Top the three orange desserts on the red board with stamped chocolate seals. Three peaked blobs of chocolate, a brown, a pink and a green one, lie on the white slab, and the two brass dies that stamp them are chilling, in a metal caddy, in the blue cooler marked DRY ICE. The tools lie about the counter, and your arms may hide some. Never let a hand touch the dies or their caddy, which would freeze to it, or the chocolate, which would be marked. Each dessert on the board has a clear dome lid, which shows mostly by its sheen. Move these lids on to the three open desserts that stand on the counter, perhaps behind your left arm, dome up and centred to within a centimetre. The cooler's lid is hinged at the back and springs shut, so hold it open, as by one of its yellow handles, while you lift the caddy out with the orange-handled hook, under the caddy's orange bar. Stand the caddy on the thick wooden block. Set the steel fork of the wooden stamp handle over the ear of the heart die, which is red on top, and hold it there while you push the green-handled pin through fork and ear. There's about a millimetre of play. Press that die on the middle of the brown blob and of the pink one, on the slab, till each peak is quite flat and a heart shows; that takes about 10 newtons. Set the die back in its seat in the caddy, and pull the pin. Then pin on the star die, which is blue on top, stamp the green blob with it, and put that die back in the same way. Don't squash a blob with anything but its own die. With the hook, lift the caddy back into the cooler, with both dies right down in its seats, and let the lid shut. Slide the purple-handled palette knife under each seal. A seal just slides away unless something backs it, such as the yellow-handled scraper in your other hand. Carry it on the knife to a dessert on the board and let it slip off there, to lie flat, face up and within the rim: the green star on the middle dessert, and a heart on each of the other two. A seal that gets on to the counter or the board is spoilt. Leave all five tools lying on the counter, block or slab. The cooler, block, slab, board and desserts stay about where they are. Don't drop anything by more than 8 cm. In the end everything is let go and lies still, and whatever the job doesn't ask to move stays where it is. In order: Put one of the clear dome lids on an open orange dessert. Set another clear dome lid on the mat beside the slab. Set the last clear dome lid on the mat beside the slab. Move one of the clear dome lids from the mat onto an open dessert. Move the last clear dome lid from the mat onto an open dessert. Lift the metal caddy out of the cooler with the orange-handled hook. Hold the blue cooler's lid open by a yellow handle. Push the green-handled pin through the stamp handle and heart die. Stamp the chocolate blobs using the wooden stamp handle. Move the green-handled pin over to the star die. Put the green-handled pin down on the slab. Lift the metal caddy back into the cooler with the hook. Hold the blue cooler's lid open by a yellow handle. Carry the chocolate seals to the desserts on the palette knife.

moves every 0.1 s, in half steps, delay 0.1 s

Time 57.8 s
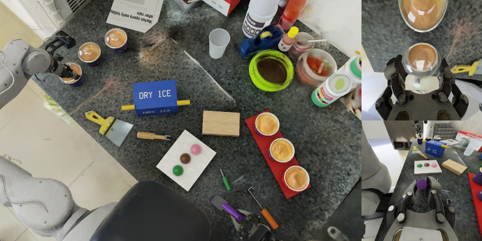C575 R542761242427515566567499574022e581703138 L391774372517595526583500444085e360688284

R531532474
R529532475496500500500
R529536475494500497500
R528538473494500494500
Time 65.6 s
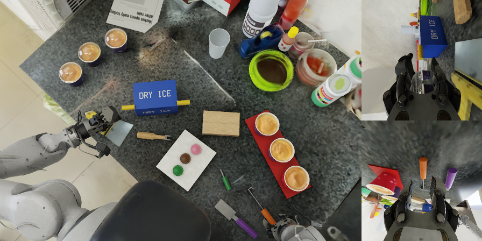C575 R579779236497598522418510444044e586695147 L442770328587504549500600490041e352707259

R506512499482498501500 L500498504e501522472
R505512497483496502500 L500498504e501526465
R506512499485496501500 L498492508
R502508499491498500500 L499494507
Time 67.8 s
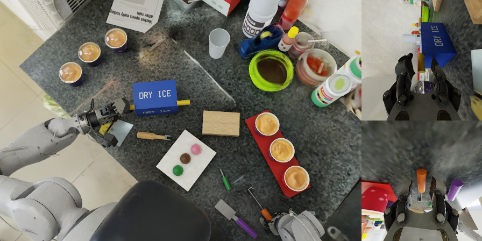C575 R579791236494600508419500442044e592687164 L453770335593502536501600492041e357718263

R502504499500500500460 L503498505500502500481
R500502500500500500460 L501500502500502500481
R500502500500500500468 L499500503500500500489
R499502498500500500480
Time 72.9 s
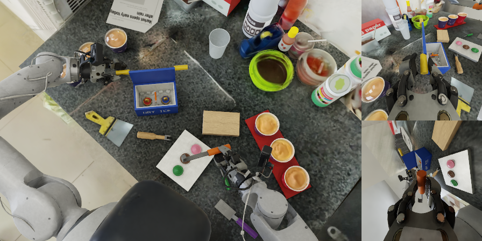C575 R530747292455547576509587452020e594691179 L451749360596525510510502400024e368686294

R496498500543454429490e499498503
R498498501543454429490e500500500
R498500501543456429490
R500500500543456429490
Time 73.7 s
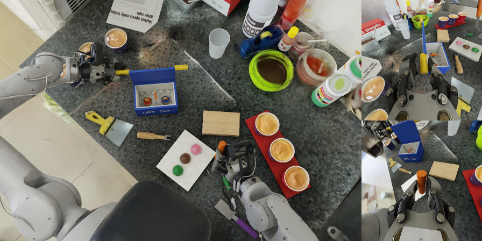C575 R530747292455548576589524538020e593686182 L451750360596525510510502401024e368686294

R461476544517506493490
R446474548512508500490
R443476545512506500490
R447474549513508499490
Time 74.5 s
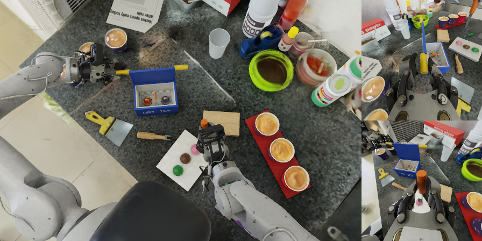C575 R515738311469534589595506531020e589688204 L451750360596525510510502401024e368686294

R446480550512508500490e470538569
R444486551511508503490
R444486551511508503490 Le505490504
R444490551510508501490 Le506490506
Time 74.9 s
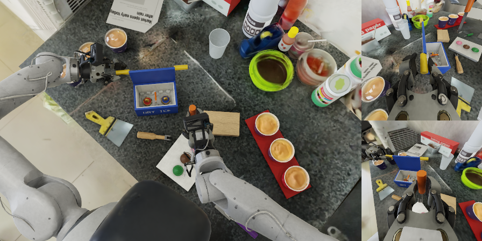C575 R506734322476526593597503524020e582694218 L451750360596525510510502401024e368686294

R442494552510508501490 L501496502
R444496551510506501490 L501494502
R442498552510506501490 L501494502
R445498553509508500490 L503496501
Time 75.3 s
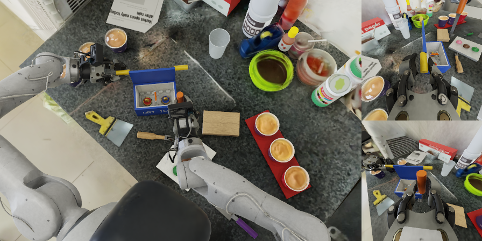C575 R496733332482519596598502518020e572699230 L451750360596526510510502400024e369685295

R446500548507506501490 L503496501
R464498529505502502490 L503496501
R472498524505502502490 L503496501
R476498527505504502490 L503496501
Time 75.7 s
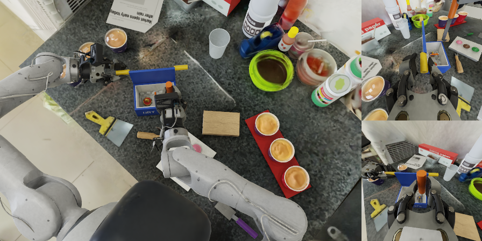C575 R488733340485515598599501515020e562703238 L451750360596526510510502401024e369685295

R473498526503504501490 L503496501
R477498520503504501490
R482498517
R484500513503502501490 Le507490505
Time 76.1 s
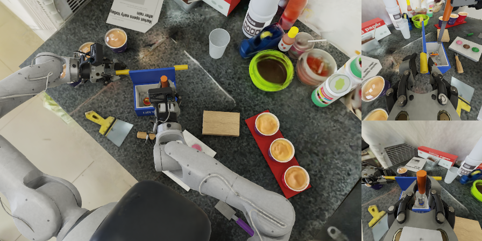C575 R485733345488512599599501512020e557705241 L451750360596526510510502401024e369685295

R488496511 Le507488505
R489498508e484494509
R491498509
R490496510504502498490
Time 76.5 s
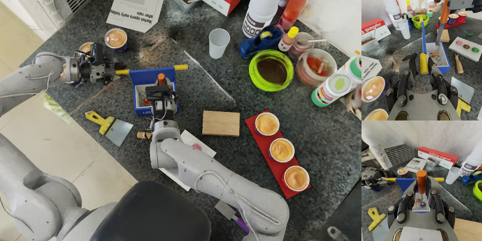C575 R483733347489511599599501511020e553706243 L451750360596526510510502401024e370684296

R490496510
R491500505
hold
hold
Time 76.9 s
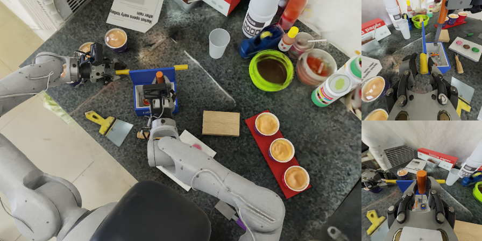C575 R481732348490510599600500510020e551706244 L451750360596525510510502401024e370684296

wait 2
R500528500
R499556498
R500576496
R498574496
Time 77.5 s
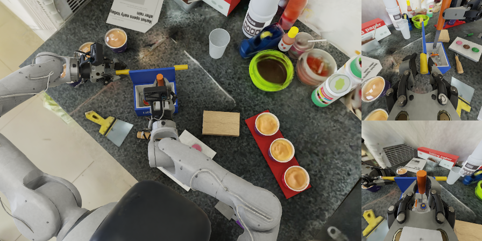C575 R481739348490509599599500510020e550710244 L451750360596525510510502401024e370684296

R499556498
R500538500
R488516500
R477506496
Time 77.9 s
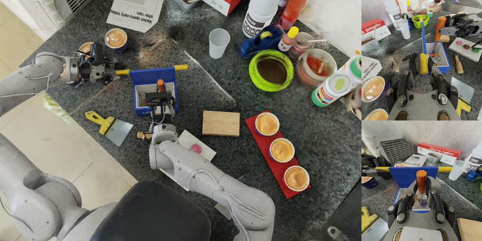C575 R481749348490510599600501510020e548716243 L451750360596525510510502401024e370684296

R470500496
R471500498
R484488500
R493478499
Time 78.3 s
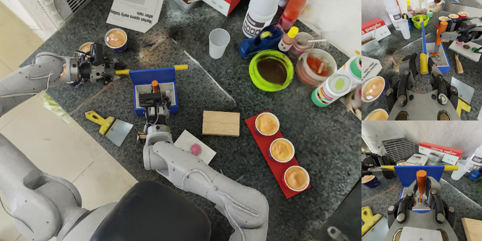C575 R476749348490510599599500510020e545716244 L451750360596525510510502401024e370684296

R500470500
R500468500
R503450501
R504430503
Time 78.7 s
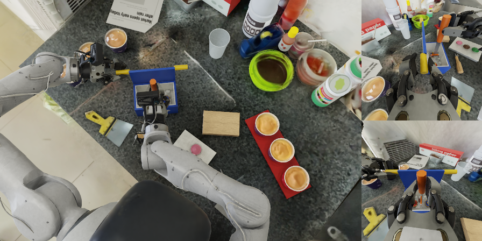C575 R475744347490511599599501510020e545713245 L451750360596525510510502401024e370684296

R502414504
R502414504
R501416502
R501416502
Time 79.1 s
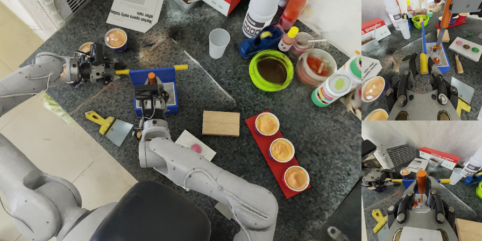C575 R475731347490511599599501510020e547705246 L451750360596525510510502401024e370684296

R501446502
R503474501
R503494501
R503494501
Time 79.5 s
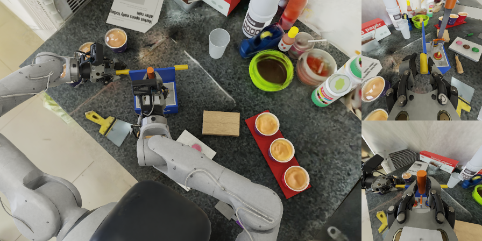C575 R475722347490510599599501510020e549700246 L451750360596525510510502401024e370684296

R503494501
R503494501
R503494501
R503494501
R501496502
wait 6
R528500489
R556502478500502500490
R561504482500506500490
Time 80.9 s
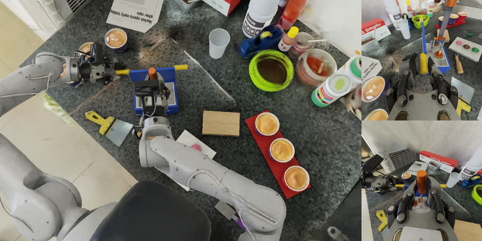C575 R478722346490510599599501510020e551700244 L451750360596525510510502401024e370684296

R561506482
R564508476500504500490
R559508479
R559506479500506500490
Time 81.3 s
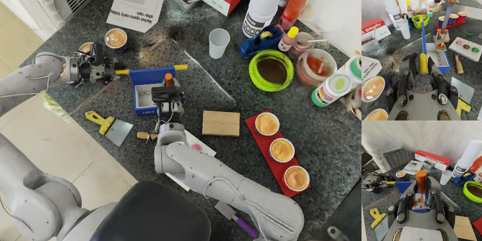C575 R490723342493511599600501507020e561700239 L451750360596525510510502401024e370684296

R565506478
R558506482500504500490
R560506481500506500490 Le507490505
R566504475 Le508490507
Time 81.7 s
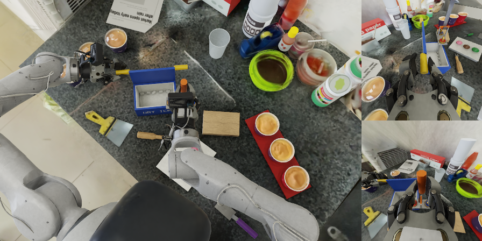C575 R502724338496511599600501504020e569700233 L451750360596525510510502401024e370684296

R559506479502504499490e535484467
R562504480501506497490e532484467
R563504474499504498490
R559506479500506500490
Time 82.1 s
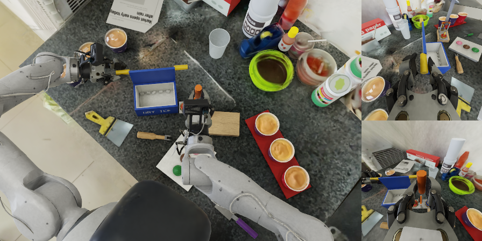C575 R513725334499510599600501501020e576698227 L451750360596525510510502401024e370683296

R559508479 L501500481512500500500
R564508476500504500490 L502500462522500502500
R561506478500506500490 L503496464518500499500
R559506479500506500490 L508486477522498495500
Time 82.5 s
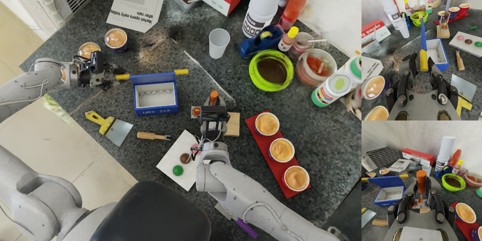C575 R525726330502510599600501498020e582697218 L450752355595528512509511401024e363690288

R563512477500504500490 L506486483530498497500e472570440
R559512479 L503492485524498498500
R540532485499504498490 L503502480523500501500
R526552490 L503506476531500503500
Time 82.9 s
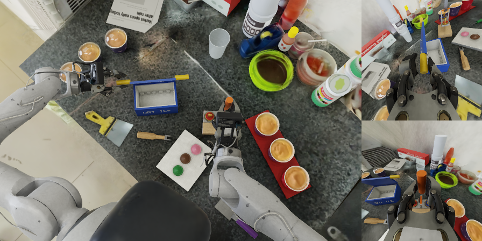C575 R536728326504510599600501496020e587698211 L452750351595524517509530405024e357703276

R514568492 L502510471533500502500
R507566496 L501512472535500501500
R501552497 L501514472533500502500
R498542496 L501516472533500502500
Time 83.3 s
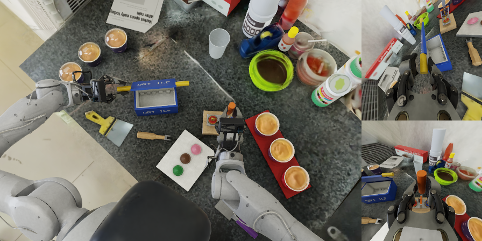C575 R539739325505510599600500495020e587702210 L452753346595522523508554416024e355708269

R497534499 L500518475534500504500e495502478
R497534499 L500522475534500504500e495500482
R510526497 L502528474532500505500
R519518494 L501528477531500503500
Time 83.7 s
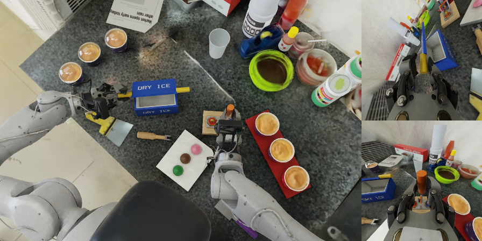C575 R539744325505509599600500495020e586705210 L453756342594517528507575434024e354710264

R529510495 L500528479531500503500
R529508495 L499526482533500502500
R519494497 L501528486533500502500
R510480497 L500530488534500504500e504514500
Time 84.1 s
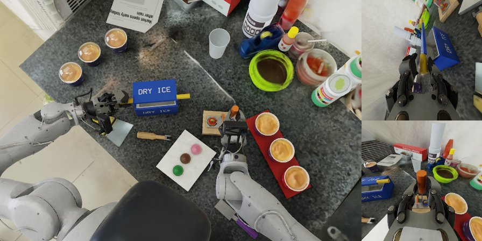C575 R543744325505510599600500495020e587705208 L453761338594511532505589455024e354713261

R501470497 L501526493527498503500e504510503
R501468497 L500520496518498504500
R501472497 L499514498514500501500
R504480498 L499510498512500500500
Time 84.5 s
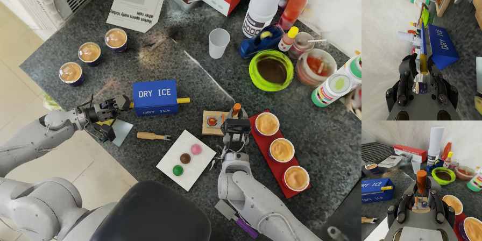C575 R543738325505510599600500495020e588701207 L453765336594507534503596472024e355716261

R502486499 L499510498510498501500
R501494497 L498506501505498502500
L500508500507500501500
R501506497 L500510500512500500500
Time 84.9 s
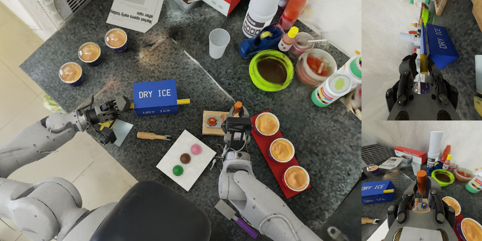C575 R543735325505509599600500495020e588699207 L453767336594505534502598479024e356718261

R501506497 L498512501514500501500
R501506497 L498510501514498501500
R501506497e498490505 L498512501512498500500
R501506497e498490505 L498508501507498501500
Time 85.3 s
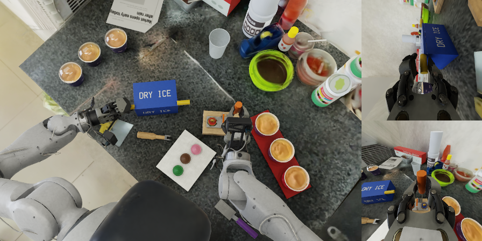C575 R544735325505510599600500495020e588699207 L453769335594503534501599489024e357720260

R499506498 L500506500503500501522
R498508496 L500502500500500500522
R498508496 L498502501500500500513
R499506498
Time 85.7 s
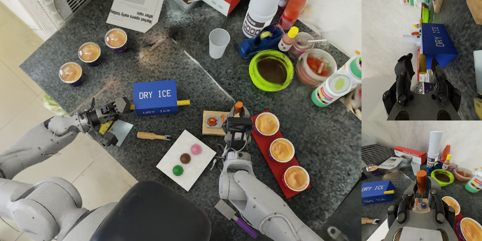C575 R544734325505510599600500495020e588698207 L453770335594502534501600491044e357722260

R499508498
R499508498
R498508496
R499508498
R499508498
R499508498
R499508498
R501508497
R501506497
R499504498
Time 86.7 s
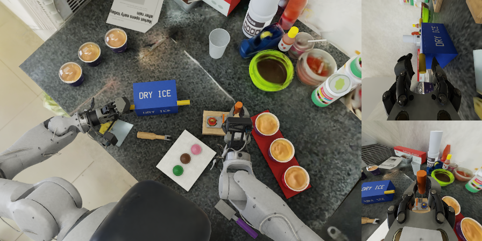C575 R544735325505510599600500495020e588698207 L453770335594502535501600491044e357721260

R499504498
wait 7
R508496477487496498490 L476500490486498503500
R515490453474492494490 L451500481470498507500
R526486443471490489490 L446502473464498509500
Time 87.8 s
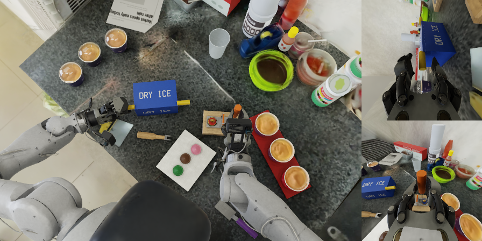C575 R544737321503518598600499497020e589694204 L450770335593506536500599484044e356718259

R526492443471490489490 L451502472465498508500
R527502442471490489490 L478502469465498508506
R526500443471490489490 L502500471465498508506
R530506442468490488490 L521498468465500508500
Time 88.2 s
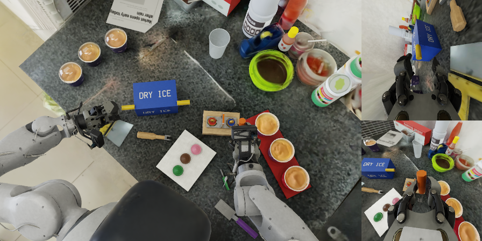C575 R547738309497541591599493507020e592682192 L443771329592520534496591458048e352707256

R528508443470490487490 L524498469465500508500
R528516443471492489490e500488450 L527498469466498505500
R525524441469490490490e501498456 L527498469466498505500e498472513
R516512466484494495490 L519498480481500503500e499478514
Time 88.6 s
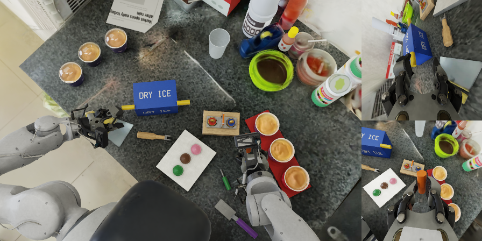C575 R552743296494562578598487518020e591676182 L447771323590533529493576436049e350703255

R516518471485496494490 L515502482482502505500
R516538455476492493490 L517506481473498506500
R516532462481494494490 L519500485480500504500
R519532464483494494490 L518502483480500504500
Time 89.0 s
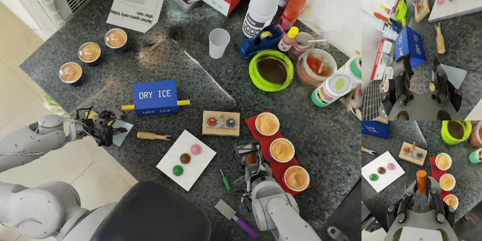C575 R554749287492573568596487525020e591676178 L450771320589540524491564424049e350700257

R521542454476492493490 L519506485475498505500
R520538462478496494490 L519504485479500503500
R519536464480494493490 L518504488480500504500
R518546454476490490490 L521508488473500506500
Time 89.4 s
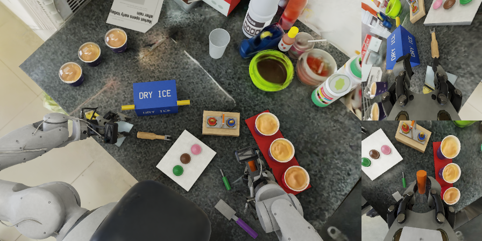C575 R557757279493583555594487532020e591675177 L453773317587546517491550414049e351699261

R517540461479494491490 L520504491479500503500e509486536
R516540462477494492490e502506512 L518508492478500505500
R518546458472490490490e502506520 L518518488470500507500
R511536471479494495490 L516510491480500504500
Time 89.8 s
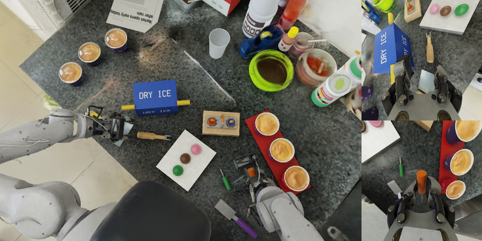C575 R560766270495592540591487540020e591675179 L457774315585551509490532406049e353697268

R511536474478494494490 L516512491478500505500
R512548464470490491490 L521518488469498506500
R514554463466488489490 L525520491467500507500
R513552465466488489490 L524522489466500509500
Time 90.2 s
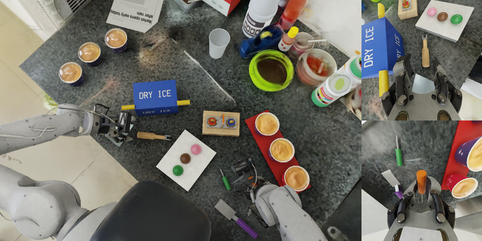C575 R563774263498598522588491547020e591675186 L461777313584555499491512401049e356695277

R510550469465488490490 L513514495481500506500
R511550471465488490490 L503506496
R509554479472490490490e490526560 L499504498
R506558483480492493490e493536550
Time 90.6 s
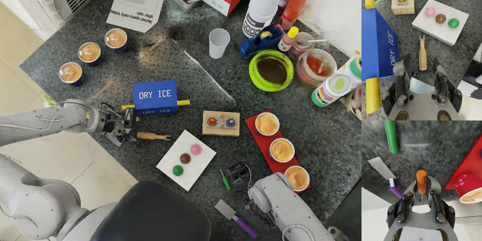C575 R565784257505600498583497556020e588675199 L464779312582557493491500400049e360692284

R500542491489496497490
R500524496
R502510499500500500525
R502504499500500500525
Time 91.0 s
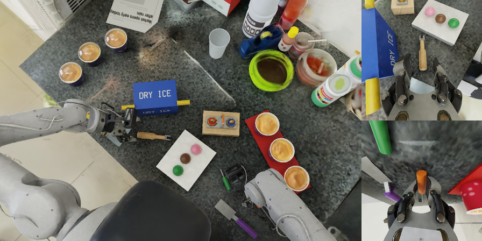C575 R565791255507599491582499558022e587680205 L464779312582557493491500400049e360692284

R503500501500500500521
R502500499500500500505
hold
hold
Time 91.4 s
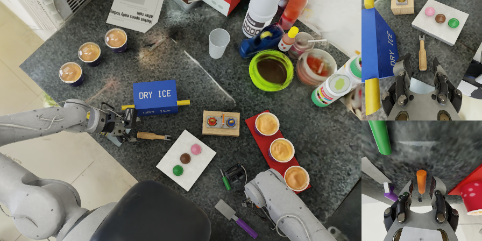C575 R565792255507599492582499558044e587680205 L464779312582557493491500400049e360692284

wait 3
R495470503505500502485
R488442507514500504485
R490438510514502504490
R483460514523504505500
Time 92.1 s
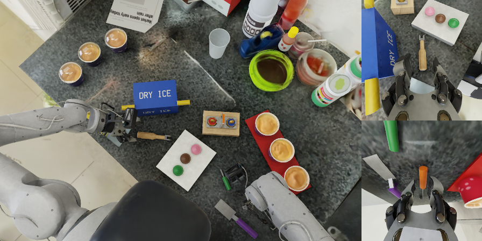C575 R564785255505600496582498558031e589677200 L464779312582557493491500400049e360692284

R473478517534504509500e520516432
R463488511536504512500e520528425
R461492512537506514500
R462496510537506514500
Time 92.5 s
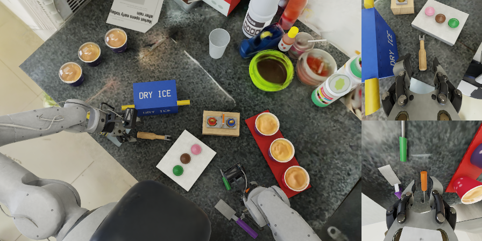C575 R558781260499598521584489554030e592679187 L464779312582557493491500400049e360692284

R464500509535506513500
R463504507535504513500
R463504507535504513500
R478506498518504508500
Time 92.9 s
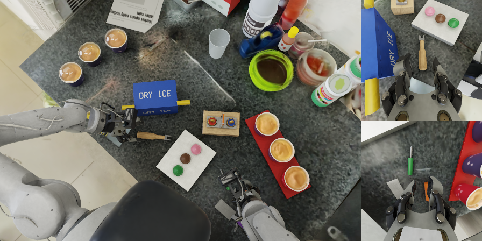C575 R551780263493588548586482547030e593685177 L464779312582557493491500400049e360692284

R481506499516504507500
R480500509523504508500
R477506499518502508500
R487506498509502504500
